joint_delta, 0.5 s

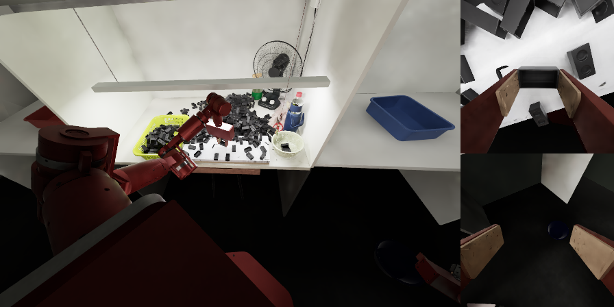R joints 118 -77 -86 -77 19 52 -10, 592 -396 -26, 76 2 -65, 3 -100 0, 74. L joints 33 71 -68 -68 -28 107 -24, 525 527 44, 10 3 -99, 22 -98 0, 41. Base. Head 42 50. Camera 110 51 663, 46 47 -75, 66 -75 -6

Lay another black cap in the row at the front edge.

L552445542375381514875489 B500500500 E500500
